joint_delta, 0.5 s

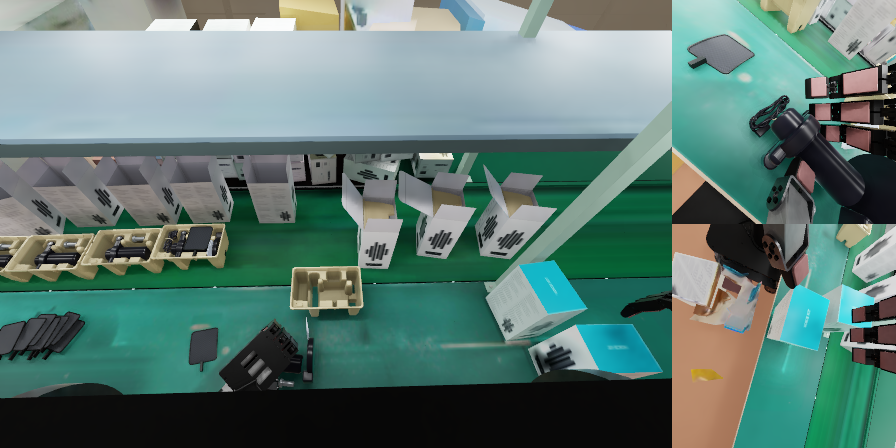R joints 12 8 -104 -84 81 -82 7, 235 -689 323, 26 85 -46, 77 -47 -44, 100, tips -35 87 164, 25 194 214, 20 220 190, 21 239 159. L joints 104 92 93 74 64 43 156, 316 156 46, -2 -71 -70, -100 -4 7, 34, tips -24 -97 158, -20 -155 168, -35 -159 131, -39 -165 95. Torso joints 34. Base. Camera 114 -1 938, 61 -2 -79, -3 -100 1

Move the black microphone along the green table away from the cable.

R500500500500500500500499t500500500i500500500m500500500r500500500 L517494516562531468444498t500500500i500500500m501500500
